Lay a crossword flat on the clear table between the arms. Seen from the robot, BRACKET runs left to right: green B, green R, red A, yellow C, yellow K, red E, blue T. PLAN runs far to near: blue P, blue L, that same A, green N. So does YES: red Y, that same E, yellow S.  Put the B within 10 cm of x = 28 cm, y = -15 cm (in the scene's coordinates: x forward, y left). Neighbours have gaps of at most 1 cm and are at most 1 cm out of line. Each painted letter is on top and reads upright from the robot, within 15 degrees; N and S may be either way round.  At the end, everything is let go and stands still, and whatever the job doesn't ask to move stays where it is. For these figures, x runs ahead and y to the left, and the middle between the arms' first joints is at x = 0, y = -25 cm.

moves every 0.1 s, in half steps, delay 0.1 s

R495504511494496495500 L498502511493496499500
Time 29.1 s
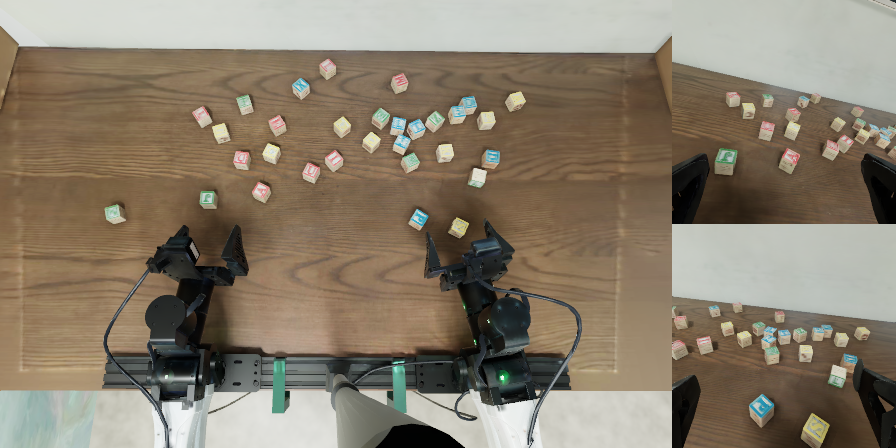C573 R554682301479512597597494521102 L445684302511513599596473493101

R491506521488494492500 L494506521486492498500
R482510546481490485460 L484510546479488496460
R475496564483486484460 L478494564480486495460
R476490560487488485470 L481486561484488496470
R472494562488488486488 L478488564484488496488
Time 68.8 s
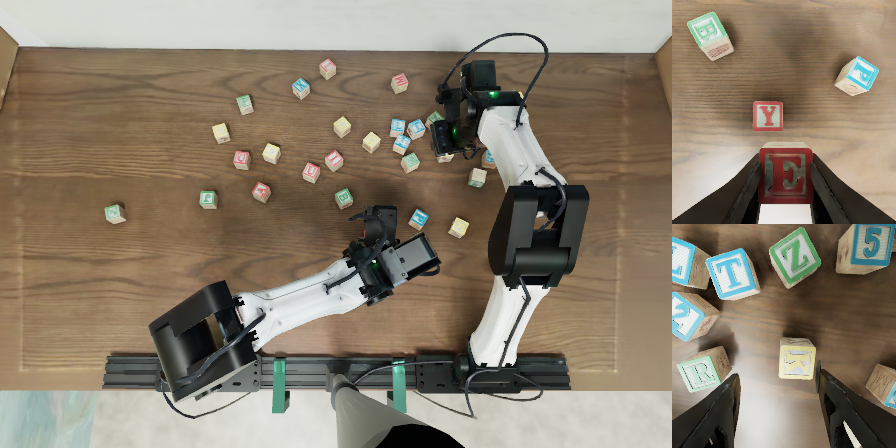C573 R560711358490596524598505520050 L523706299512586549599489496030

R525498518503514494500 L479524499507494510490
R525498518504510493500 L482524499506496511490
R522500518504508493500 L482524499506498511490
R522494518505508494500 L482520499507498510490
R522490518505508494500 L484510499507498507490
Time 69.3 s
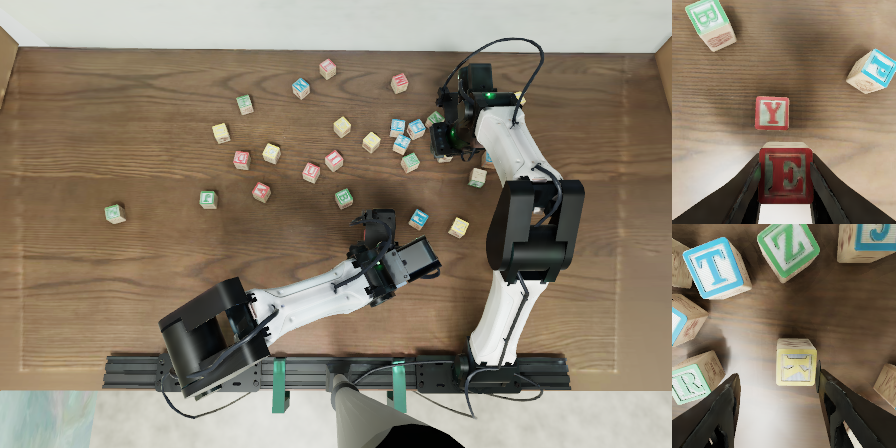C573 R561715358491597522598505516050 L522710299508587549600491498030

R520486516505508494500 L483508498507498507490
R520486516505508494500 L482508499509498508490
R520484516505508494500 L482508499509498508490
R520484516505508494500 L483506498509498508490
R522484518505508494500 L483506498507498507490
R522482518508508494500 L483506498507500507490
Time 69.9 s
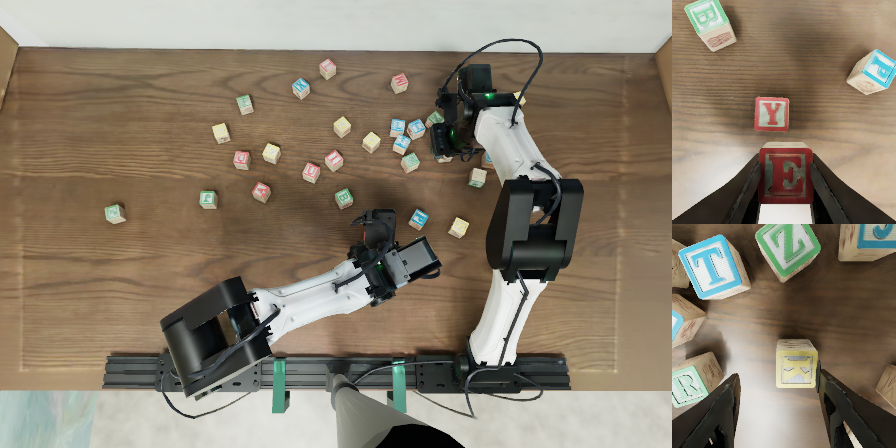C573 R561715358491597522599505516050 L522710299508587549600491498030

R522482518508508494500 L483506498507500507490
R520482516505508494500 L483506498507500507490
R520484514505508494500 L483506498507498507490
R520482514505508494500 L483506498507498507490
R520482514505506494500 L483506498507498507490
R520482514505506494500 L483506498507500507490
R520482514505506494500 L483506498507500507490
R520484514505506494500 L487504499507500507490
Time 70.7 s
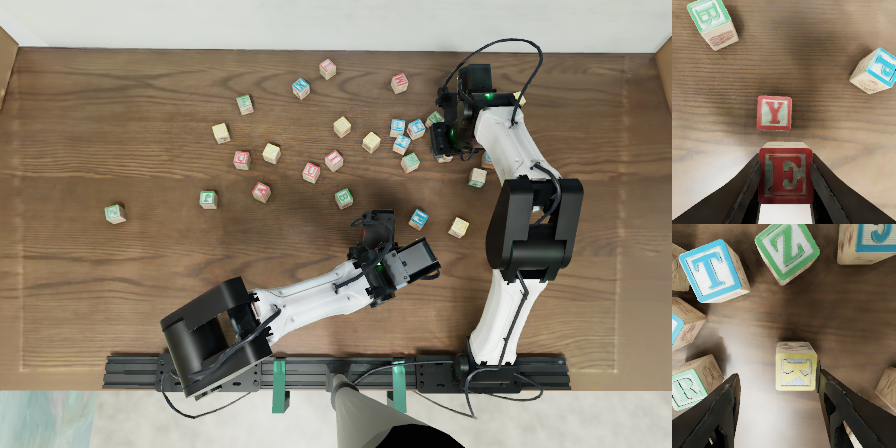C573 R561715358491597523599505516050 L522711299507587549600492499030

R520482514505506494500 L489500500507500504490
R519482512505506494500 L490502499507500504490
R517484514505506494500 L490502499504500504490
R516482512504506496500 L490500499504500504490
R516482512506506497500 L490500499504500504490
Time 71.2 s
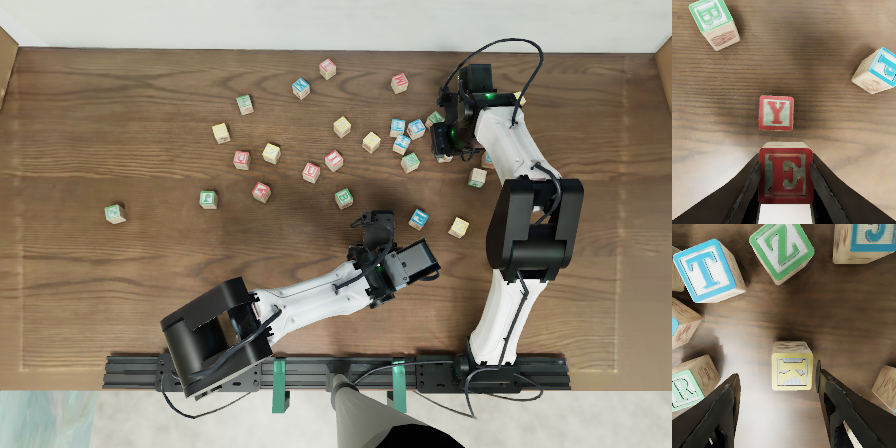C573 R561715358492597523599504515050 L522711299507587550600493499030

R516484512506506497500 L490500499504500504490
R514486511504506496500 L490500499504500504490
R514486511504506496500 L490500499504500504490
R514486511504506496500 L490500499504500504490
R513486512506504497500 L492500500
R512486511506504497500 L496498502
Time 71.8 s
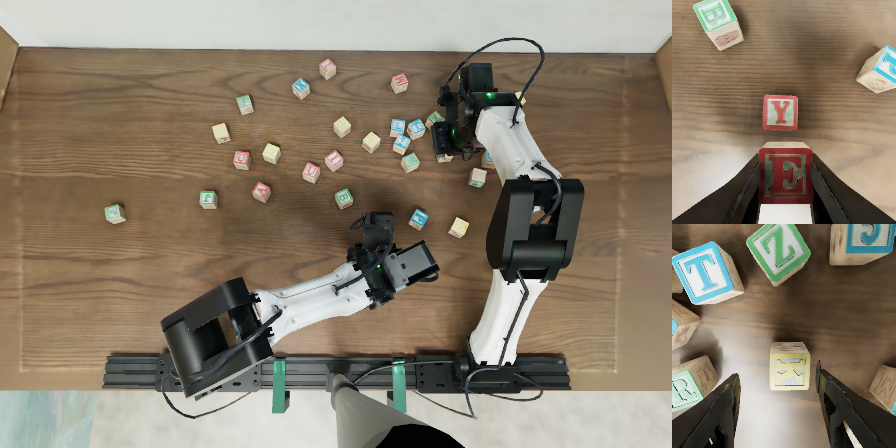C573 R562715359493597523599504515050 L521712299506586550600494499030

R510488510504504498500
R510488510503504497500 L499496501
R510486510504504498500
R510488510
R510492507
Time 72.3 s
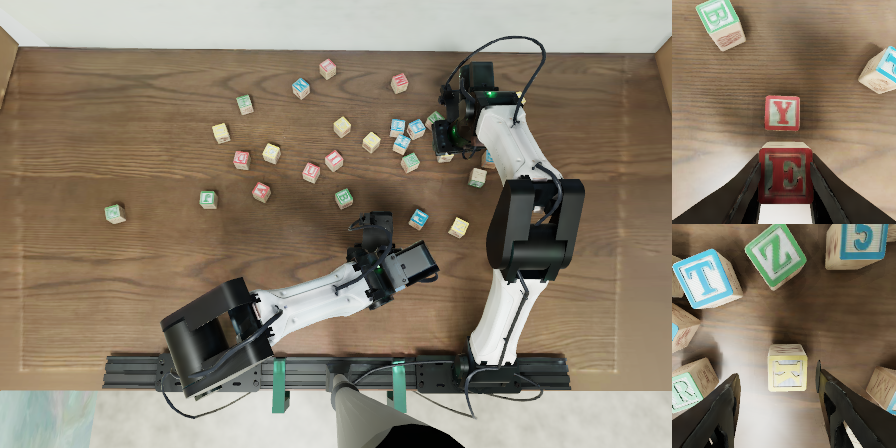C573 R562714359493597524599504515050 L520712299505586551600495499030

R509492505
R509492505
R510498504501504499500 L496502499499500501490
R511506500499504501500 L493508499497498503490
R511514500 L493518499496498504490
R510524501496504502500 L493530499496498507490
R508530500494504500500 L493538502495498509490
R504530498494502500500 L494542503495498509490
R504520501 L497536506496498504490
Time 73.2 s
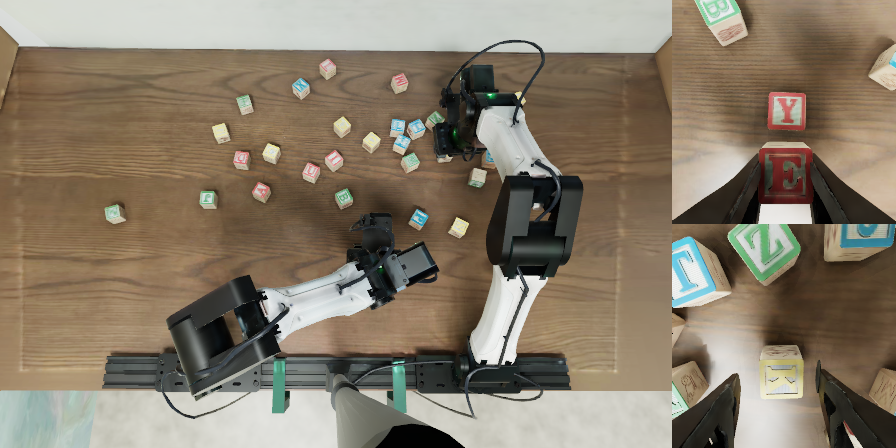C573 R563718359493598521599504513050 L520715299502587550600498499029

R504510504 L499526507
R504512504 L496524507
R504516504 L496526507497496503490
R504520501 L496530507496496504490
R504522501 L496530507496496504490
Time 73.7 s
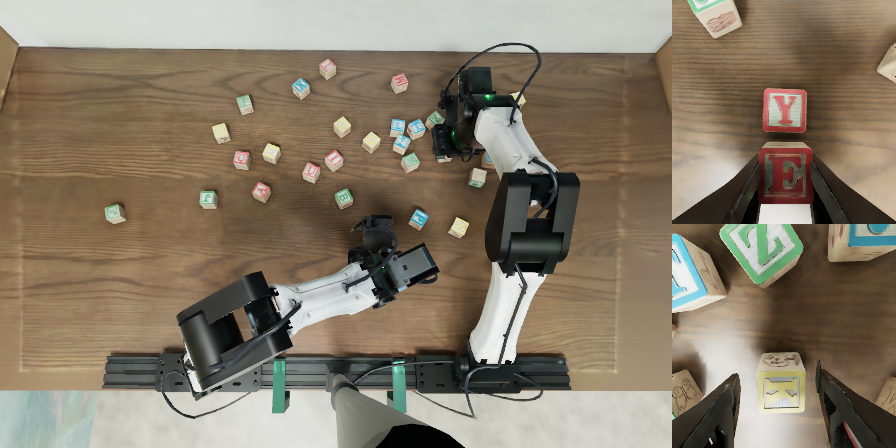C573 R563720360493597521599504513050 L520718299501587549600499499029

R504516501 L500522508
R506512497 L500512508
R504508496 L500508508
R504506498 L500506508
R504506498 L500506508
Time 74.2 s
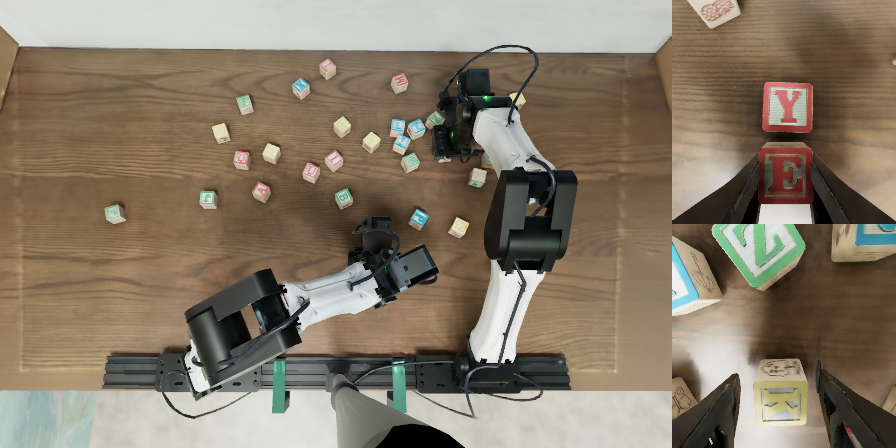C573 R563722360493597521599504513050 L520721299500587549600501499029

R504506498 L500506508
R504506498 L500506508
R504506498 L502502507
R503506497 L503498506
R504506496 L504498504
R503504494 L504498504
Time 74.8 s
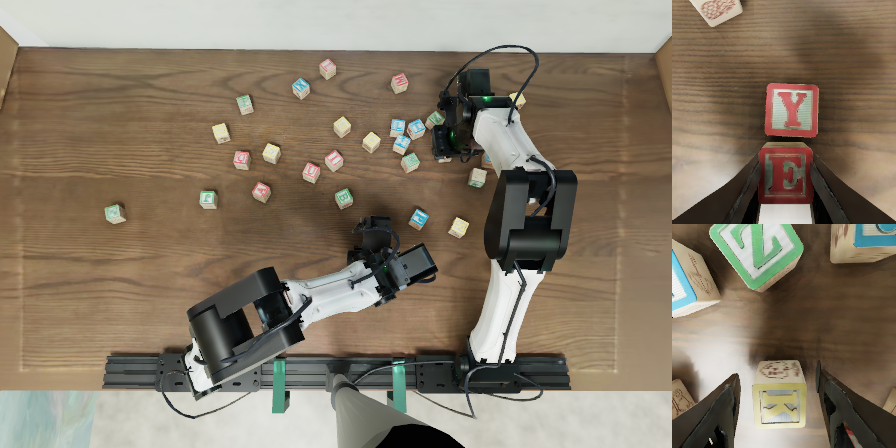C573 R563722360493597522599504513050 L519722299499588548600502500029

R503506494 L504498504
R503506494 L504498504
R501504493 L504498504
R503504494 L506498503
R501504493 L506498503
R501504493 L506498503
R501504493 L506498503
R501506493 L506496500
R501504493 L506498500
R501504496 L506496500
L506498500
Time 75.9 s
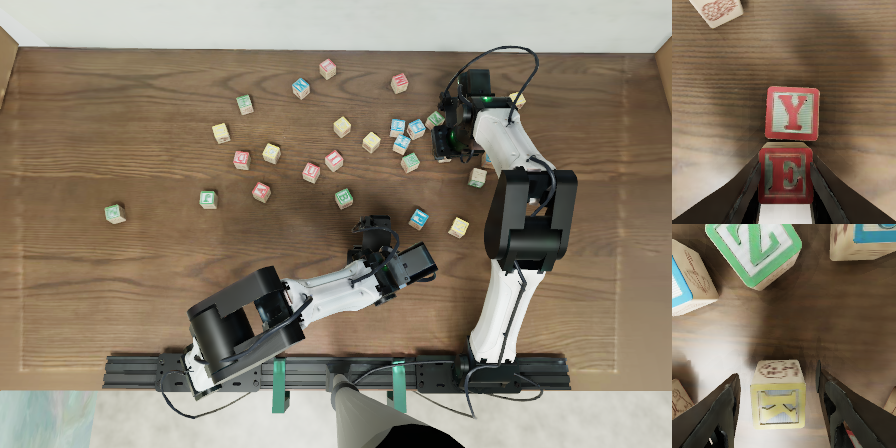C573 R564722360493597521599504513050 L519722300499588548600501500029

L506496500
L503498500
L503498500
L503498500
L503498500
L503498500
L504498498
L504498498
R500498500499500499468 L503498500501502499515
R500498500499500499468 L503498500501500499515
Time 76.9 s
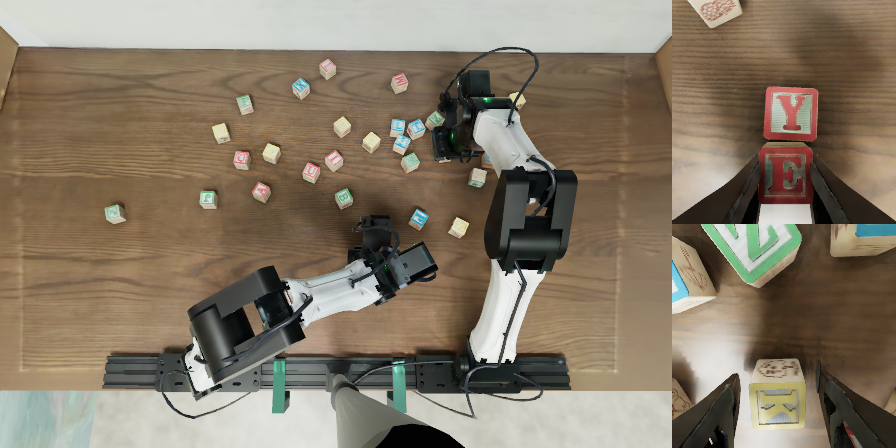C573 R564723360493598521599504513042 L520722300499588548600501500031

R500498500499500499485 L501498499500500500510
R499498501500500500490
R499498501500500500489
R499498501500500500489
R499476501503500500490 L500482500501500499500
R499454504508500500490 L501468501503500494500
R499422504514500500490 L504446501505500489500
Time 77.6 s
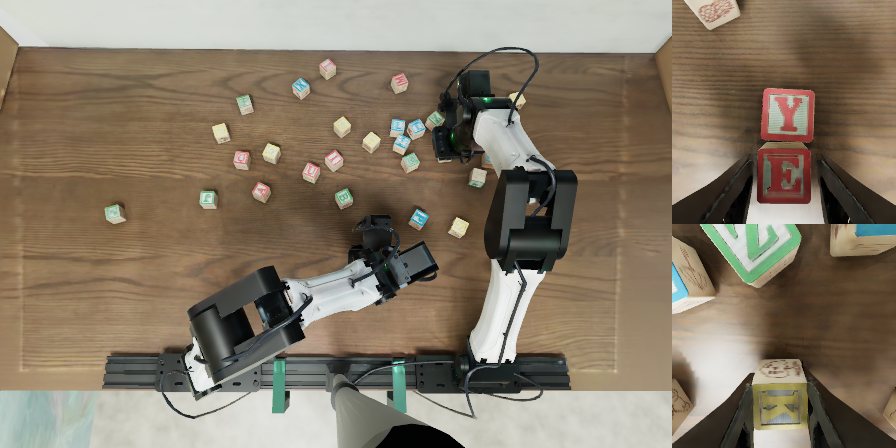C573 R564723360493598521599504512030 L520722300499588548600500500043

R500388506520500499490 L504422501508500483500
R494370503525492499490 L498412511508508488500
R490368502528486499490 L485418519507514496500
R480398486521478498490 L464440538502524507507
R472428474513472498490 L452452551500530514507
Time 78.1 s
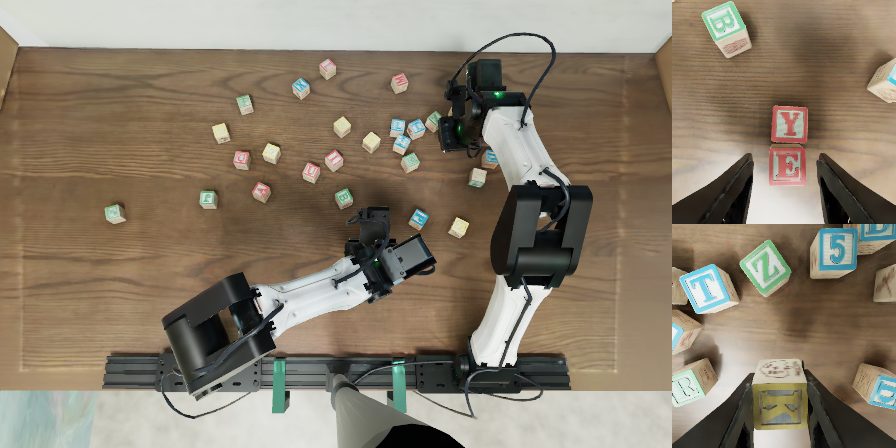C573 R564709360493595529599503514030 L518712302504586550600496499044

R468448470510472498490 L455462548499532516500
R462456467508470500490 L455468545499536518500
R455454469508468500490 L455472548498538517500
R448452470511466500490 L448472555499540518500
R457456481513474501490 L469472536499532513500
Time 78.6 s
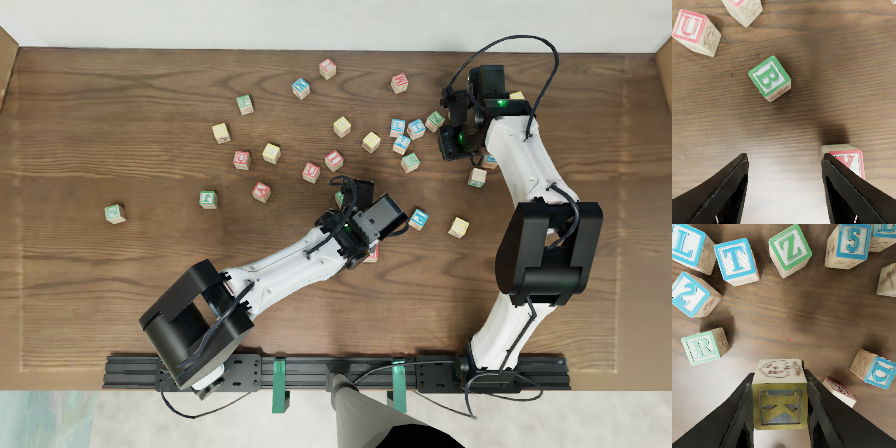C573 R561705353491595529596501526030 L507709314500588547599507486049

R458460480511474500490 L471472536499534513500
R458462477510472501490 L467472543499536513500
R452464469510468501490 L449476557498536514500
R458462480511474502490 L464482538499530513500
R458462480511474502490 L469486536496532513500
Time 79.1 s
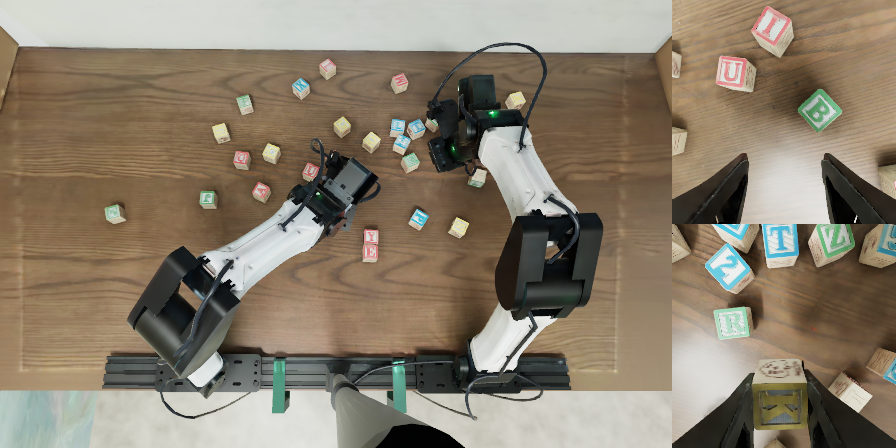C573 R556705348488595527592500539030 L496707324499590545595515472049

R457464476510472501490 L464490541493536516500
R451466467510470501490 L451492555493538519500
R458464480511474502490 L466500536495530514500
R461464480511474502490 L468504533492534514500
R460466476511472502490 L464502541491536516500
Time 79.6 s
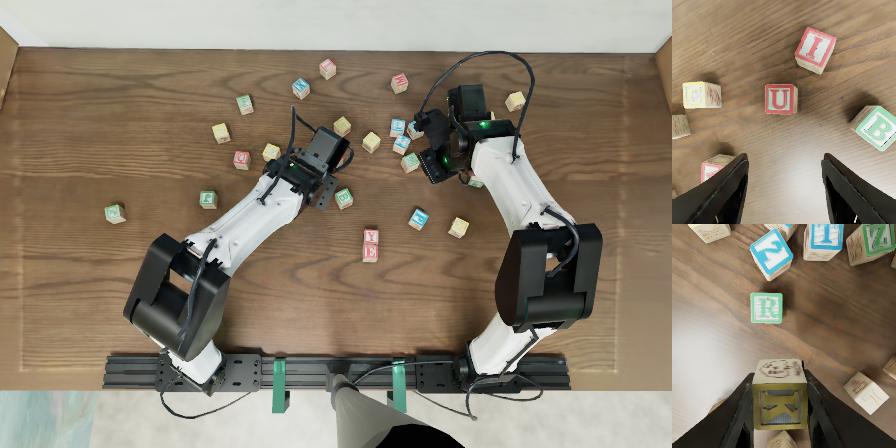C573 R551705343486595526587500549030 L487706334497591542588522459049

R451468467510470501490 L451502555491538516500
R457466479511474502490 L467502538495530511500
R460466479511474502490 L470502535493534513500
R460470476511474502490 L466500542492536512500
R454470467509470503490 L452500557490538513500
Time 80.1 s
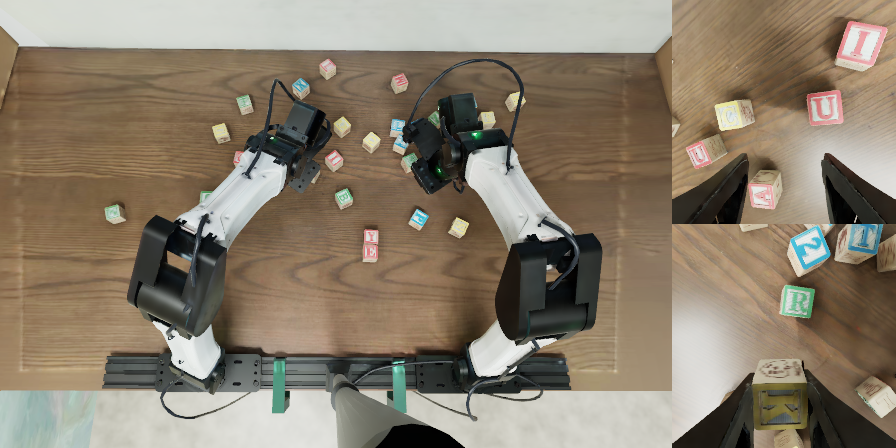C573 R546705338483595525581499559030 L478706343495592538579527445049

R460470479509476503490 L466502539493530510500
R458470474510474504490 L470502538492536512500
R455474466509470503490 L467502541489540512500
R454472465509470503490 L465500546490540510500
R448470462510464504490 L467502538489544512500
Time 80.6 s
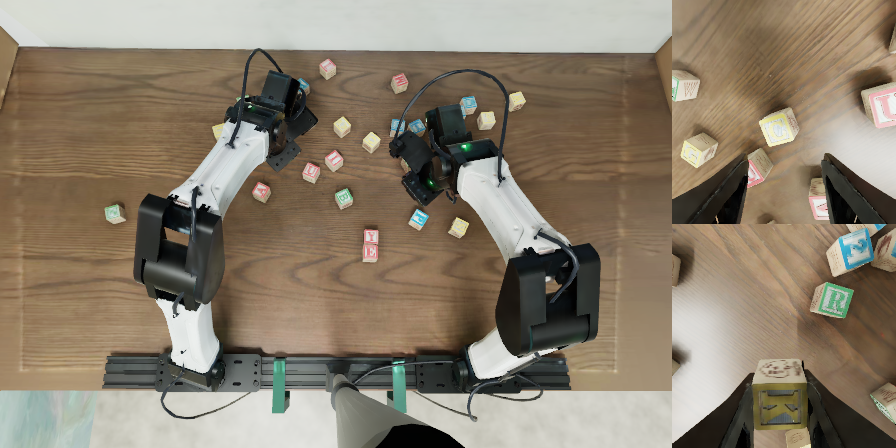C573 R540705332481596523572498569030 L468706353493594533567529432049

R444474455510462504490 L481502526488550513500
R438476449510458504490 L498502514488556513500
R435476447510456504490 L504504507488558513500
R438476447510456504490 L507504501486560512500
R438476447510456504490 L508504500485558510500
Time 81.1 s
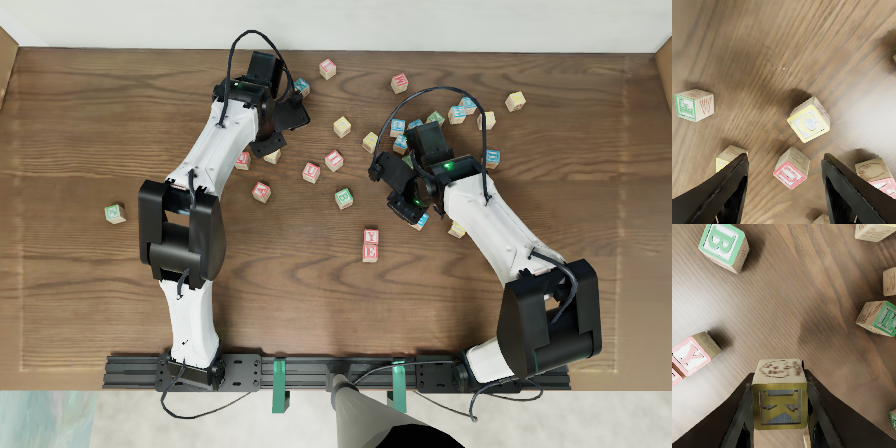C573 R531706322478596519556497583030 L463706358492596527544527414049

R438478447510456504490 L508504500486558509500
R438480447510456504490 L507504501486558506500
R439480445511456505490 L507504498486560506500
R439480445510458507490 L507504498486560503500
R440480444509458505490 L508506500487560502500
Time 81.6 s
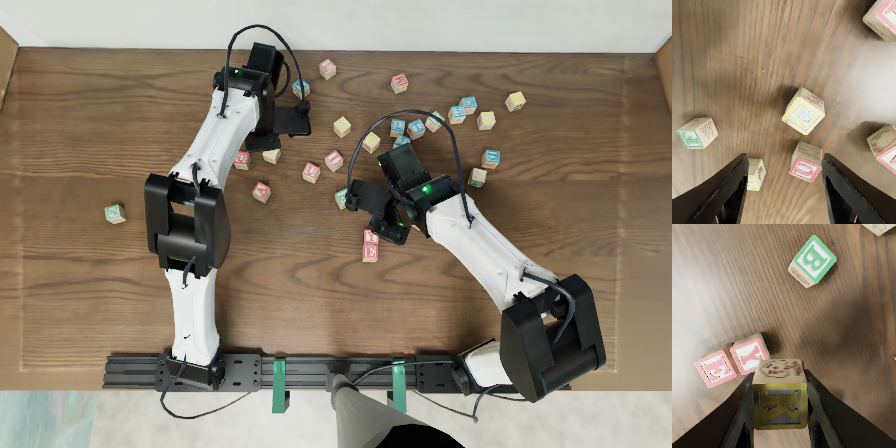C573 R521706312475596514534495594030 L463706357493598519513520403049

R440482444509458505490 L508506500489560500500
R443486446507458507490 L510510498487560499500
R451488453506460505490 L508512497487556499500
R461488466506468505490 L510512498490546496500
R470494474503472506490 L508516497491540495500
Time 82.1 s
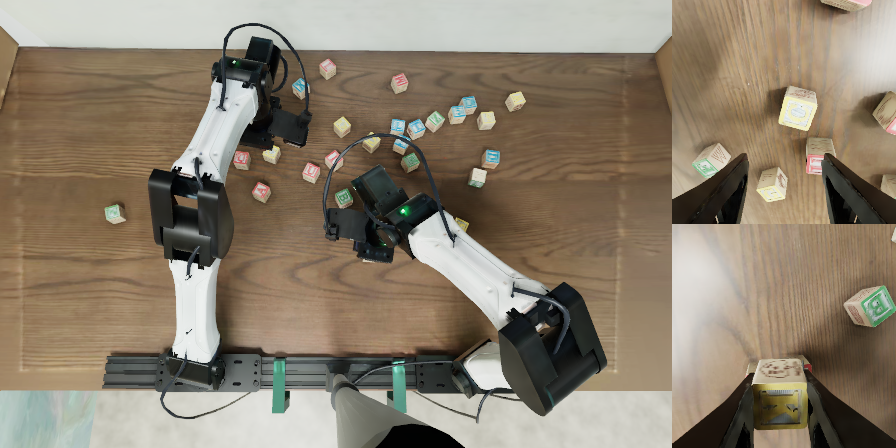C573 R512707302473596509512494599030 L463707358496599513481512403049

R475500477502474504490 L510520495491536495500
R478502479502476504490 L510520495491530495500
R481508482497482503490 L510522495490522496500
R484512485496486502490 L510522495491514495500
R487514488496490502490 L507522496493510496500
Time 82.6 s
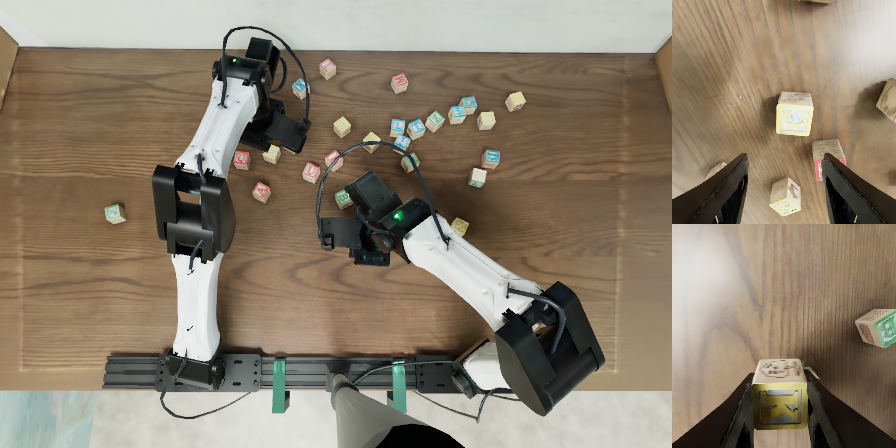C573 R510709300472596507503493600030 L463710358498600510466508406049

R487510488496490502490 L507522496493508496500
R487512488496490502490 L507524496493506496500
R487508488496490502490 L507518496494506495500
R487502488497490503490 L507512496496506496500
R486496489499492504490 L507508496497506494500
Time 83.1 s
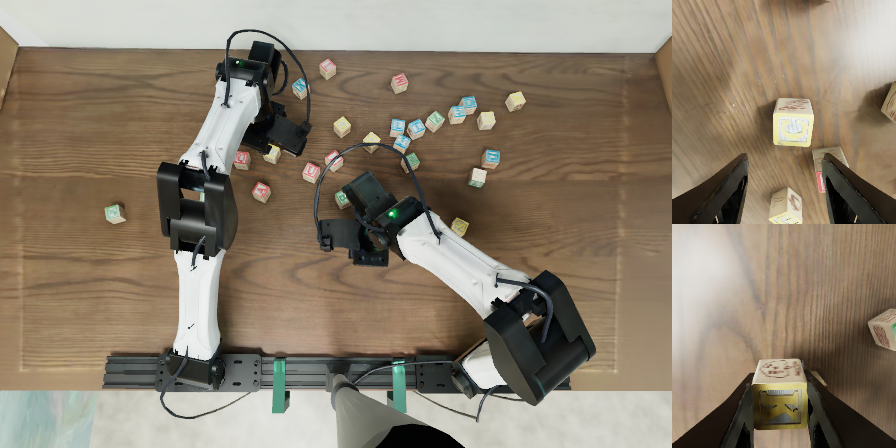C573 R510712300474596505502496600030 L463713358498600507464506407049

R486494489499492504490 L507506496497504494500
R486494489499492504490 L507506493496504496500
R486494489499492504490 L505506491496504496500
R486494489499492504490 L505506494496504496500
R486494489499492504490 L505506494497504494500
R488494492499492504490 L507506496497504494500
R491494495500494503490 L507506493496504496500
R494494497 L507506493496504496500
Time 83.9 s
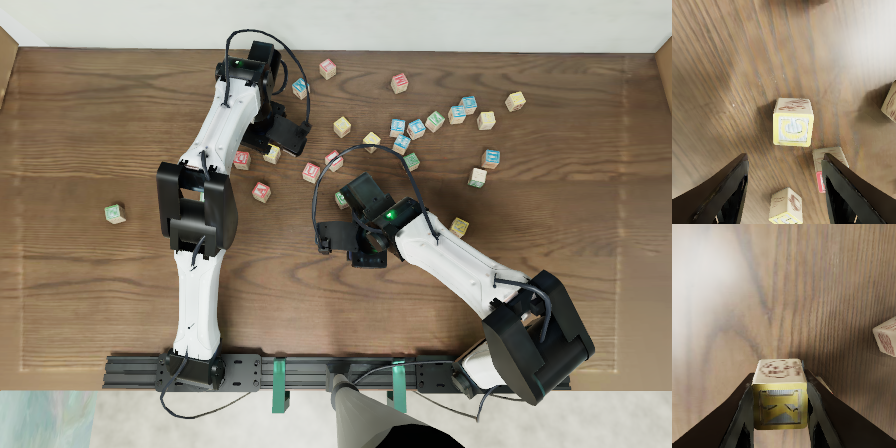C573 R509712299473596503499496600030 L463713358498600507464506407049

R496496499 L507506493497504494500
R497496500 L507506496497504494500
R497496500 L507508493496504496500
R497496500 L507508493496504496500
R497496500 L507506493496504496500
R499496501 L507506493496504496500
R499496501 L507506493496504496500
R499496501 L507506496497504494500
R499496501 L507506496497504494500
R499496501 L507506493496504496500
R499496501 L507506493496504496500
R499496501 L507506496497504494500
R499496501 L507506496497504494500
R499496501 L505506494496504496500
R499496501 L507506493496504496500
R501502501500502500490 L507506493496506499500
R503506503499502499490 L505508489493506502500
R503518503497502497490 L504520490493506502500
R503528503494502495490 L505532494493506502500
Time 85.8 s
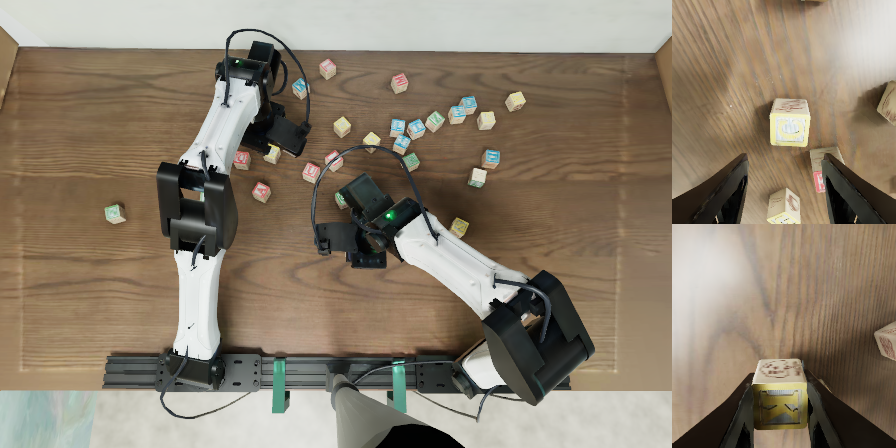C573 R509712299472596503498497600030 L463713357498600506464505407049

R504538501491504495490 L505540491490506502500
R506536503493504493490 L505542491490506502500
R506530505494504495490 L505534494493506502500
R506522505496504496490 L507522496496506499500
R506520508 L507520498497506500500
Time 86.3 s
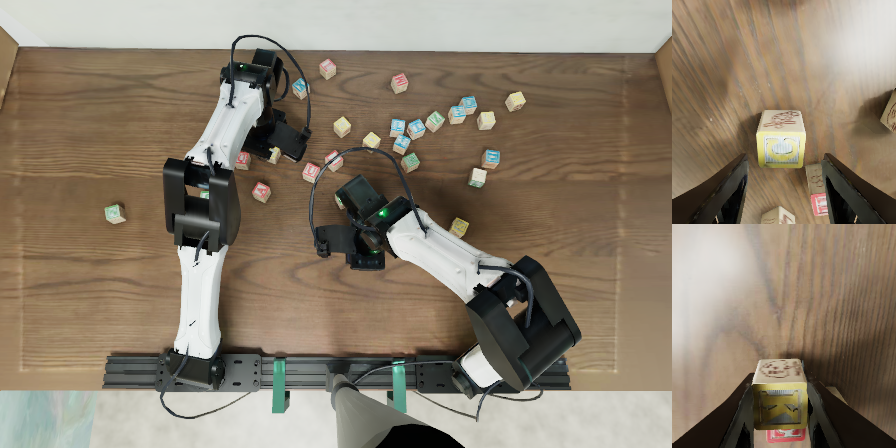C573 R509718298476597498498502600030 L463718356496600501464500407049

R505520510499504499490 L508524500497506500500
R506522508497504497490 L507528498496506499500
R507526504496504496490 L507528498496506499500
R506520505 L507522498497506500500
R506514505 L507514498
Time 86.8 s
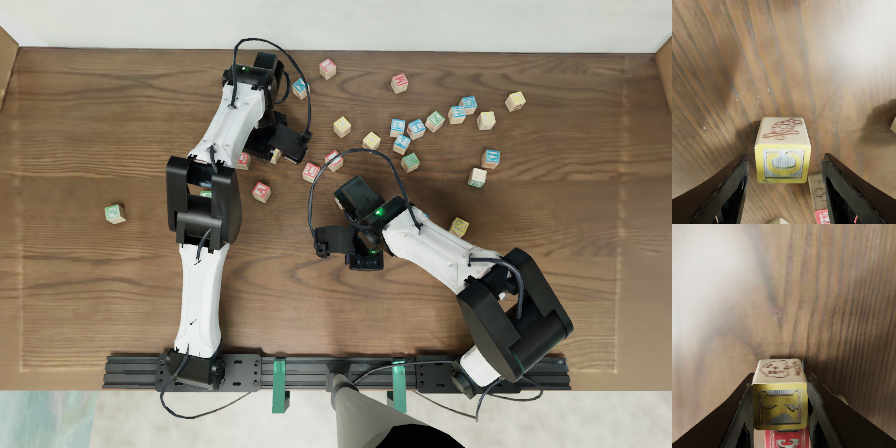C573 R509721298477597496498504600030 L463721356496600500464499407049

R506510505 L508510497
R506510505 L508510497
R506510505 L508510497
R506510505 L508510497
R506510505 L508510497
R506510505 L508510497
R507508504 L506510497
R506504503 L503506497
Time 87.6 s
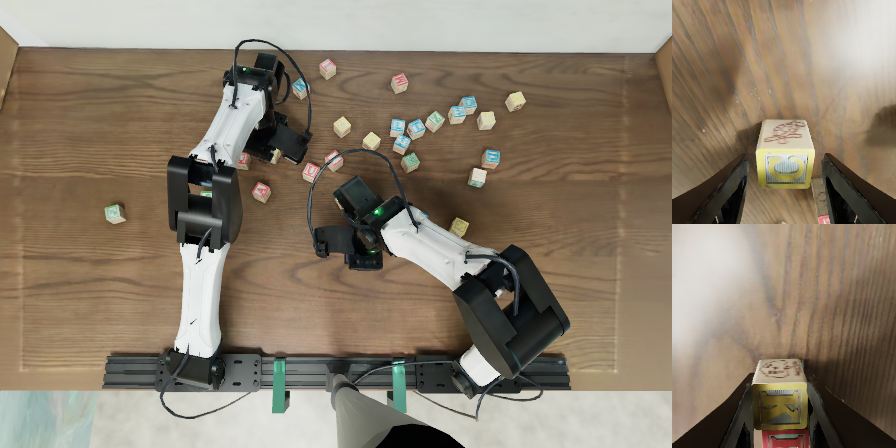C573 R509722298477597496498504600030 L463722356496600500464499407049

R506502503 L503504497
R504502501
R503502500
R503502500
R503502500
R503502500
hold
R503502500
R503502500
R503502500
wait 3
R501502499499500499515 L501502499499500499469
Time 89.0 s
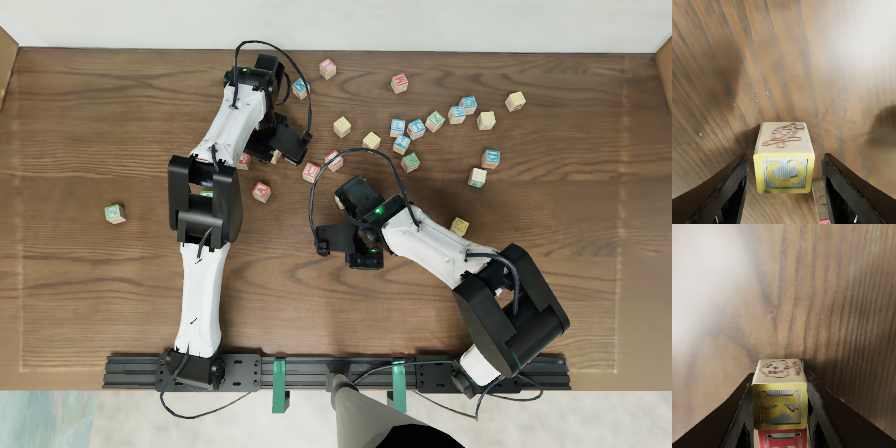C573 R510722299477597496499504600030 L463723356496600500463498407049

R501502499499500499515 L501500499499500499469
R501502499500500500511 L501500499499500499485
L501500499499500499489
L501502499499500499489
L501500499499500499489
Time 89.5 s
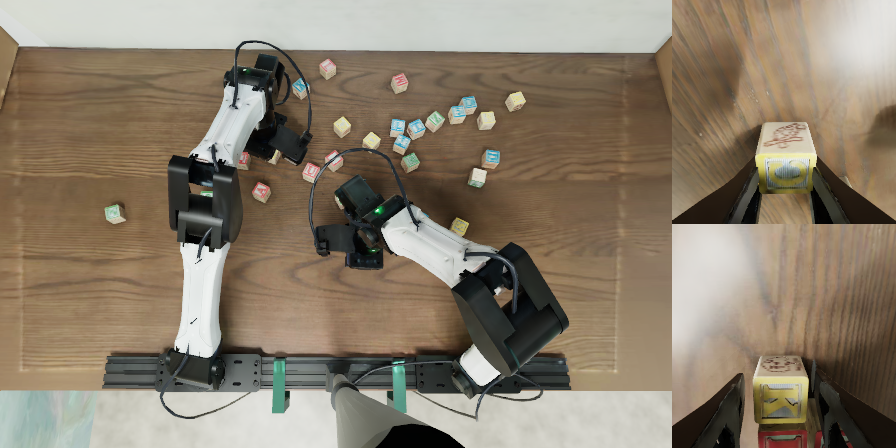C573 R510722299477597496499504600044 L463723356496600500463498407030

R500484500503500503500 L501478501504500498490
R499468501507500504500 L502456504508500497490
R499444501512500508500 L503424503514500497490
R499422501516500512500 L502392504521500495490
R505418513522496512500 L503374506524496492490
R509428522523494511500 L503370506525494491490
R522446543521488504510 L503398503520490491490
R531458560523484499510 L501422501514486491490
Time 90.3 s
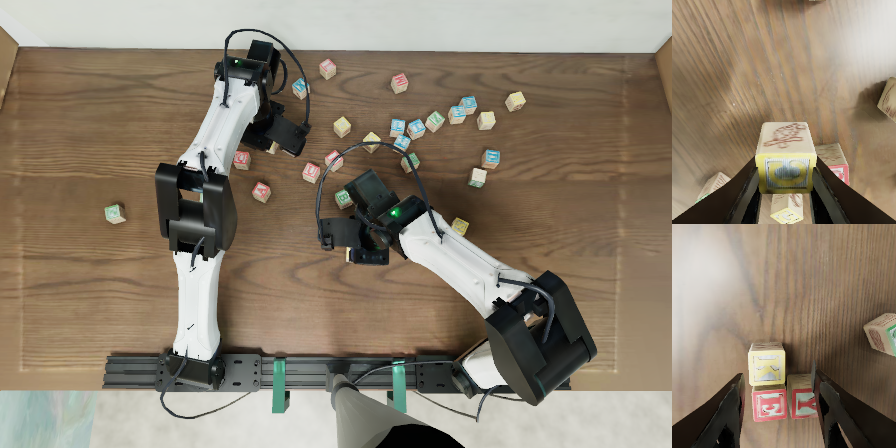C573 R511711301471596505500495600047 L463710357498600508463507408030

R526462560521484498505 L499442499510484493490
R523464571521482498500 L503448494508484491490
R526472577520480497500 L508446488510482493490
R531480578517480494500 L511446483508482491490
R530484576515478492500 L523452461508482491490
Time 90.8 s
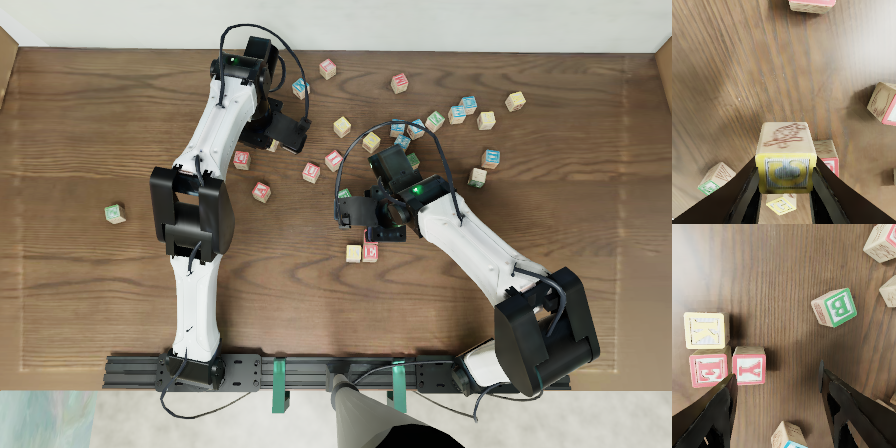C573 R518707314472595513496485599054 L464707356500600509468508406030

R531484578515478492500 L538458445508484491490
R529484577515480492500 L544460439505484491490
R530484576515480492500 L548460435505482491490
R530484576514480491500 L546464434505480491490
R532486580514480491500 L547468426505480491490
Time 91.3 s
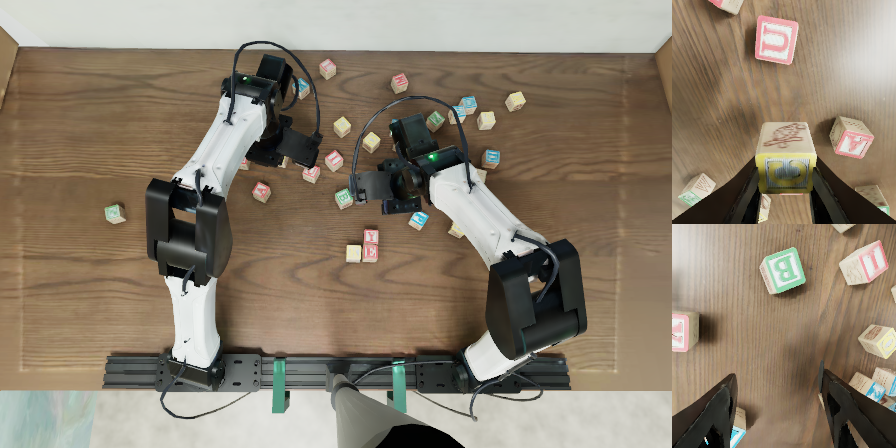C573 R525707328474595518488479597054 L471706345501600508474508404030

R532486580512480490500 L550468426505480491490
R533486578512480490500 L549470425505480491490
R533486578514480488500 L549470428505480491490
R535486580514480488500 L547472426504478493490
R535486577512482487500 L547474426504478493490
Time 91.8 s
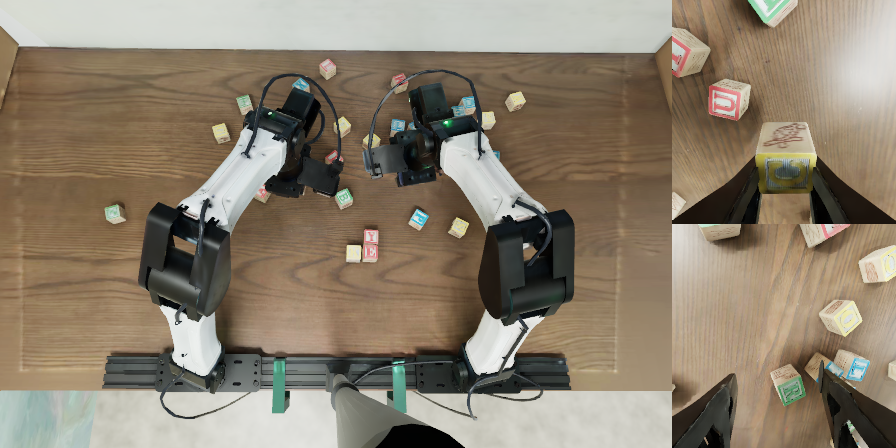C573 R533706344477595521479474594054 L481706329502600507480508402030

R536488578512482487500 L546476428504478493490
R536488578512482487500 L545478429504478493490
R536490578511482488500 L543478428504476493490
R538490577510482487500 L543480428504476493490
R536492575511482486500 L542484432504476493490
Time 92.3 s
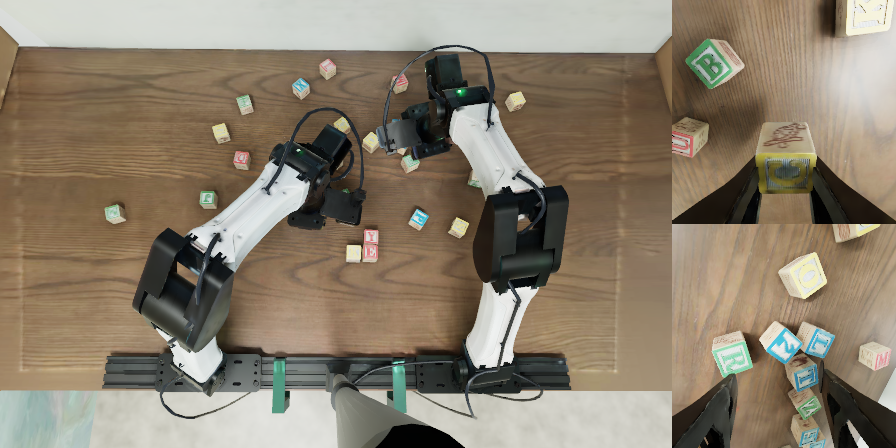C573 R541706359481595525471471591054 L491707313503600506487506401030

R532494568511482486500 L538486439503476494490
R527496559508484486500 L530486448503478494490
R521496545505486489500 L520484464504480496490
R517498535504488490500 L513488474504480496490
R512502528504488490500 L511494480504482496490
